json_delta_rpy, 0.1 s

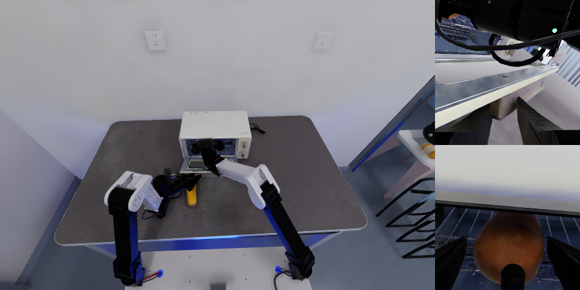R 579 36 118, 95 9 -29, 10 -100 1, 80. L 384 83 86, 53 -85 -8, -71 -49 51, 24. Camera -83 3 848, 66 -2 -75, -4 -100 0

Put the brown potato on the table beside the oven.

{"right": {"rotation": {"roll": -0.2, "pitch": 0.0, "yaw": 0.1}, "grip": 0.41}, "left": {"grip": 0.15}}
